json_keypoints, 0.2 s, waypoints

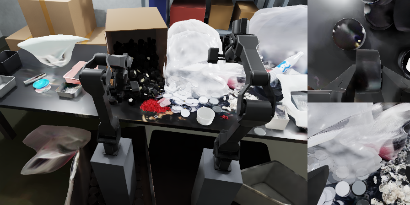R 354 -228 271, 75 -1 -66, 0 -100 2, 86. L 273 272 61, 18 24 -95, 45 -88 -14, 20. Camera -485 -30 714, 75 12 -65, 16 -99 0
{"right": {"points": [263.8, -226.9, 350.0, 354.2, -175.1, 270.3, 354.4, -281.0, 272.1]}, "left": {"points": [251.7, 243.7, 175.1, 281.9, 254.7, 57.8, 264.0, 289.9, 63.3]}}

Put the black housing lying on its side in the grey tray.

{"right": {"points": [263.8, -226.8, 350.2, 354.2, -174.9, 270.6, 354.4, -280.9, 272.3]}, "left": {"points": [224.7, 255.8, 193.4, 260.1, 256.4, 77.5, 249.8, 289.1, 79.6]}}
